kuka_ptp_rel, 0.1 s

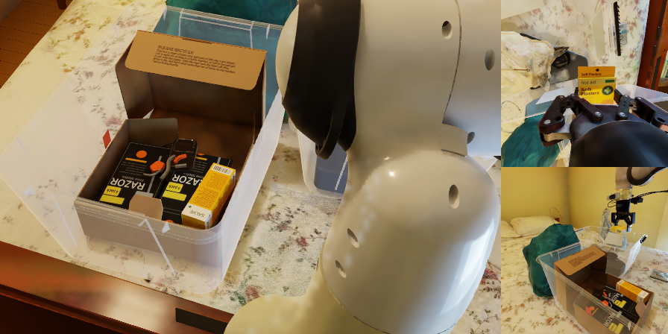R joints -20 11 36 -103 -6 107 -67, 564 137 333, -9 -1 -100, -99 7 9, 79. Camera -208 9 936, 62 23 -75, 36 -93 0

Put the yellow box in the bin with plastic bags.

PTP_REL {A1 -0.08, A2 1.00, A3 -0.51, A4 -0.61, A5 -0.64, A6 1.38, A7 -0.07}
GRIP(38.5)
